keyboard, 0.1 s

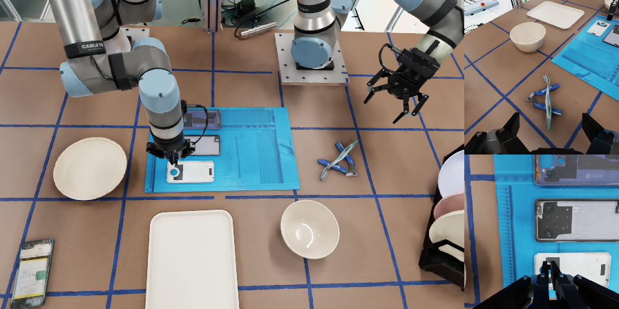R -114 769 395, 0 100 0, 100 0 5, 7. L 448 648 495, -44 77 -46, -68 5 73, 88. Camera 814, 6 88 48, 100 -7 0

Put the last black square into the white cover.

R> f4 x7
